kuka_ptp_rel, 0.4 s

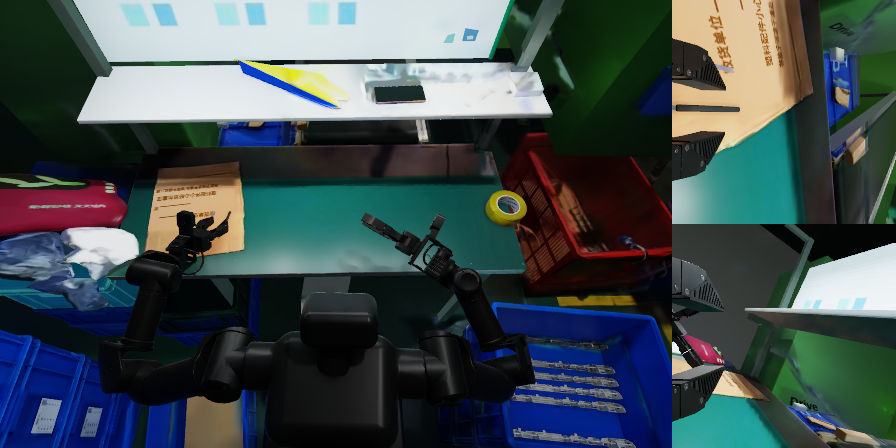R joints 1 -47 -1 -122 -125 32 -1, 458 -85 223, 51 85 7, 35 -13 -93, 59. L joints 16 60 27 -114 64 48 -2, 527 430 69, 80 -15 -58, -18 -98 0, 45. Camera -126 -4 1182, 51 1 -86, 2 -100 0

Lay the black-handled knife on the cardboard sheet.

R: GRIP(60.0)
L: PTP_REL {A1 1.39, A2 0.02, A3 5.03, A4 -2.46, A5 2.48, A6 3.87, A7 0.57}
L: GRIP(60.1)
